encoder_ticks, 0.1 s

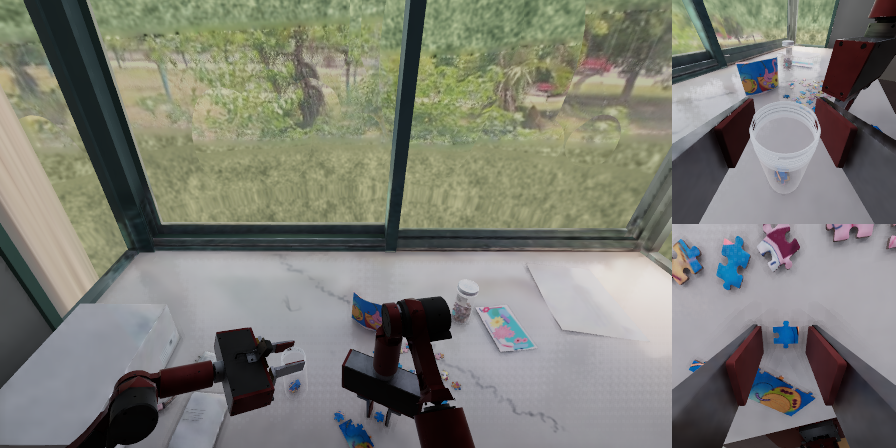R joints 130 -116 -91 -72 -21 114 34, 457 -93 17, -1 0 -100, -43 -90 0, 34. L joints -94 -77 132 -117 -36 42 22, 521 92 125, 44 -84 -30, -88 -47 0, 49. Torso joints 313. Base. Camera 86 0 723, 85 0 -52, 0 -100 0
3525,733,1017,1224,1812,3347,2435,34,978,1168,3545,714,1641,2525,2300,49,313,0,0,2048

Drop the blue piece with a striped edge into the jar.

3523,734,1017,1224,1812,3344,2435,35,973,1166,3546,712,1646,2534,2295,39,313,0,0,2048
